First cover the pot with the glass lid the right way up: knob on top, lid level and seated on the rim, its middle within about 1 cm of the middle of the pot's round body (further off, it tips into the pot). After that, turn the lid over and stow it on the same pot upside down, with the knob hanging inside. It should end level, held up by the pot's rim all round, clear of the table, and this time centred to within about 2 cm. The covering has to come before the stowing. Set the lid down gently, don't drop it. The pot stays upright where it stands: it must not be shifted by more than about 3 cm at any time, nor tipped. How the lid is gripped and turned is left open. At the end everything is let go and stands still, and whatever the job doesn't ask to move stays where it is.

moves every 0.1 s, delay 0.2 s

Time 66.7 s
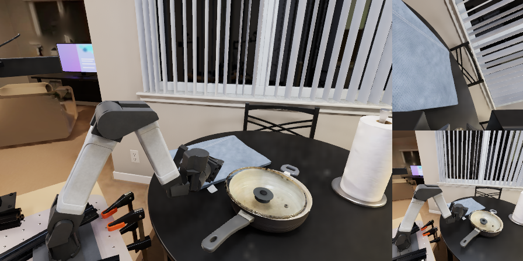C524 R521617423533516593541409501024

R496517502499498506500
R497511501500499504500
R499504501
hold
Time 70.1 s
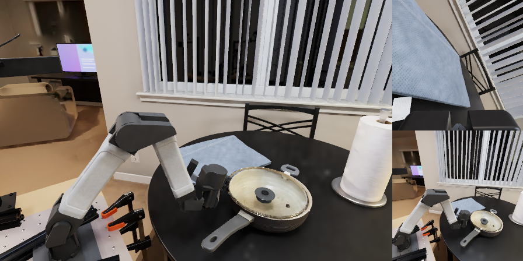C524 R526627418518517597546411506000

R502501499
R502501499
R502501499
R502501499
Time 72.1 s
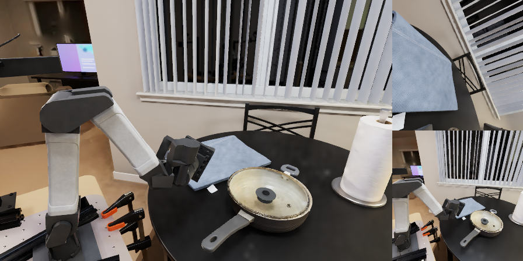C524 R509604413524518595545411506074

R486495505501496501500
R491493504502497500500
R494495503
R495500502
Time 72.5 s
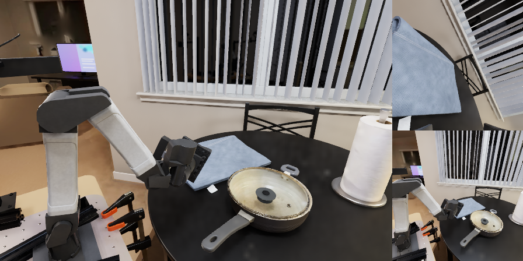C524 R505604414522518596546411506074

R497500501
R498500501
hold
hold
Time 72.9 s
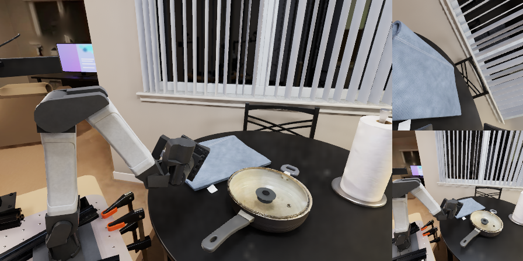C524 R504604414520518596547412506074

hold
hold
hold
hold
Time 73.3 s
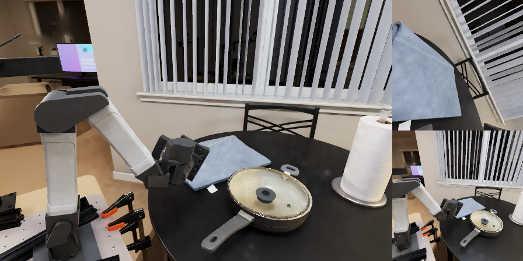C524 R504604414520518596547412506074

hold
hold
hold
hold
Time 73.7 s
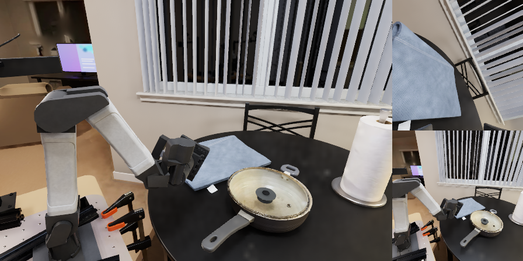C524 R504604414520518596546412506074

hold
hold
hold
hold
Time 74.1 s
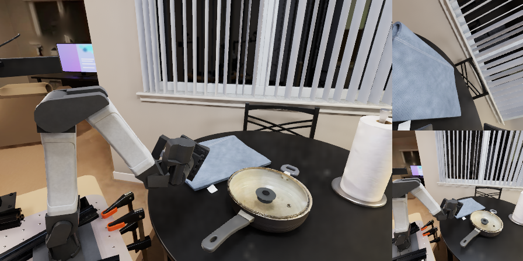C524 R504604414520518596546412506074

done
